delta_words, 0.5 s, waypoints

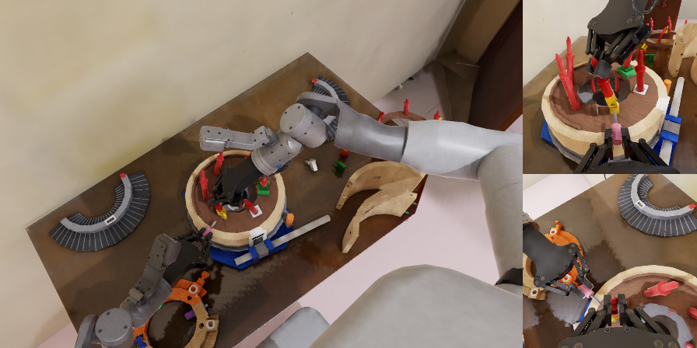R -102 720 339, -72 65 -26, -19 17 97, 8. L -121 776 278, 53 27 81, 84 0 -55, 11. Camera 901, 0 88 48, 100 0 0

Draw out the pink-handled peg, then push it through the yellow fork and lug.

R right 2 down 9 near 1 tipaway 0 close 8 L right 0 tipaway 0 close 11
